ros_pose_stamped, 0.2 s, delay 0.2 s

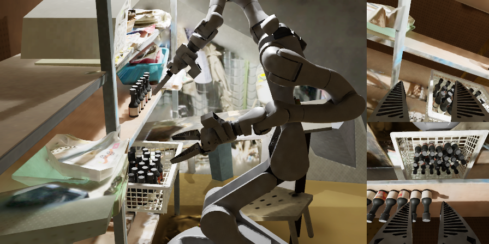R 477 -93 134, 64 0 -77, 0 100 0, 71. L 349 252 2, 92 -2 -39, 11 -94 31, 119. Camera 113 1715 652, 13 -93 -34, -99 -14 0
right_pose: {position: {x: 0.4772, y: -0.0928, z: 0.1337}, orientation: {x: 0.000, y: 0.940, z: 0.000, w: 0.341}}
right_gripper: {position: 0.0706}
left_pose: {position: {x: 0.3489, y: 0.2516, z: 0.0021}, orientation: {x: 0.824, y: 0.133, z: 0.541, w: 0.100}}
left_gripper: {position: 0.1191}

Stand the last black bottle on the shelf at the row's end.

right_pose: {position: {x: 0.4709, y: -0.0942, z: 0.1367}, orientation: {x: 0.002, y: 0.940, z: -0.001, w: 0.342}}
right_gripper: {position: 0.0720}
